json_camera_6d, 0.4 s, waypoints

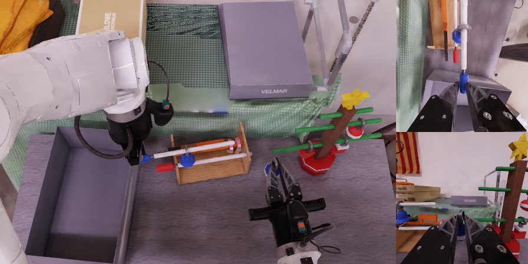R 156 76 893, -16 -88 45, 99 -14 7, 9. L -125 51 883, 3 61 79, 18 77 -61, 16. Camera 876, 0 -44 -90
{"right": {"position": [0.156, 0.076, 0.893], "rotation": [-0.007, -0.457, -0.890, 0.987, -0.145, 0.066], "gripper": 0.009}, "left": {"position": [-0.125, 0.051, 0.883], "rotation": [0.983, -0.163, 0.085, 0.181, 0.773, -0.609], "gripper": 0.016}}

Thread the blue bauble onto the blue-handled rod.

{"right": {"position": [0.115, 0.052, 0.898], "rotation": [0.000, -0.447, -0.895, 0.986, -0.150, 0.075], "gripper": 0.000}, "left": {"position": [-0.125, 0.052, 0.883], "rotation": [0.983, -0.163, 0.086, 0.181, 0.772, -0.609], "gripper": 0.000}}
